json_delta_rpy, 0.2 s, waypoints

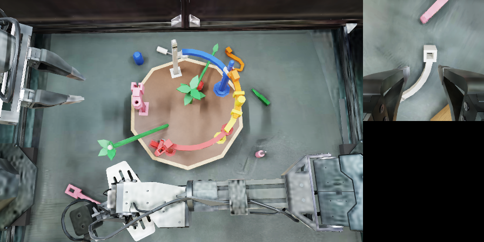R -33 119 50, -7 13 -99, 91 41 -1, 39. L 160 185 270, -4 -83 -56, 100 -6 1, 30. Camera 2 5 718, 22 1 -98, -1 -100 -1

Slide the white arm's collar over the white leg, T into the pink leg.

{"right": {"position": {"x": 5.9, "y": 9.8, "z": 12.7}, "rotation": {"roll": 1.8, "pitch": 0.1, "yaw": -0.1}, "grip": 0.64}, "left": {"position": {"x": 1.2, "y": -1.9, "z": 1.3}, "rotation": {"roll": -0.3, "pitch": 0.1, "yaw": 0.3}, "grip": 0.48}}
